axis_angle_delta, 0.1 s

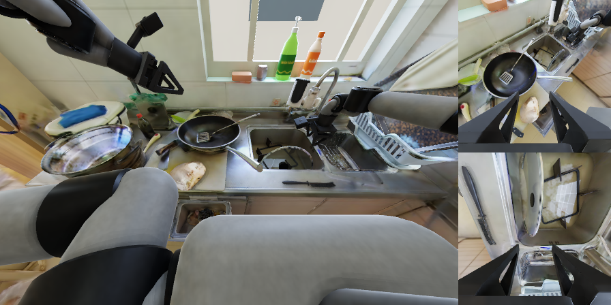R 511 -310 128, 6 -1 -100, 100 -1 6, 59. L 437 213 372, 46 -59 -67, -71 -69 12, 54. Base. Camera 64 62 501, 70 0 -72, 0 -100 0

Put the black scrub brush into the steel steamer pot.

right position: -0.1 -5.6 2.2; rotation: -0.62 -0.54 -0.57 1.3; gripper: 6.0
left position: 0.0 0.0 -1.1; rotation: -0.06 1.00 -0.05 1.6; gripper: 5.5
